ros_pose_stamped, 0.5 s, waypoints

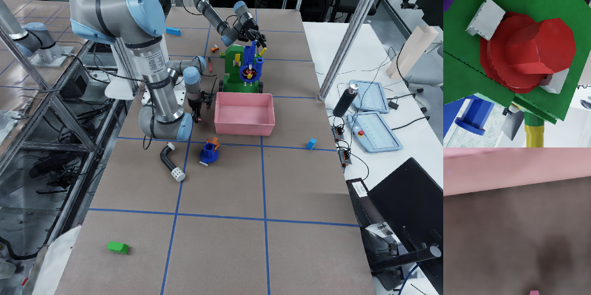R 230 -237 18, 1 -1 -100, -14 -99 1, 46. L 578 84 289, 42 -87 -26, 76 49 -43, 44. Camera 420 -1132 1012, -3 57 -82, 100 5 0
right_pose: {position: {x: 0.2296, y: -0.2370, z: 0.0184}, orientation: {x: 0.997, y: -0.071, z: 0.007, w: 0.004}}
right_gripper: {position: 0.0457}
left_pose: {position: {x: 0.5775, y: 0.0838, z: 0.2890}, orientation: {x: 0.257, y: 0.749, z: -0.433, w: 0.430}}
left_gripper: {position: 0.0444}

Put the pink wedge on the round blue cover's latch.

right_pose: {position: {x: 0.2300, y: -0.2378, z: 0.0172}, orientation: {x: 0.997, y: -0.072, z: 0.007, w: 0.005}}
right_gripper: {position: 0.0053}
left_gripper: {position: 0.0448}
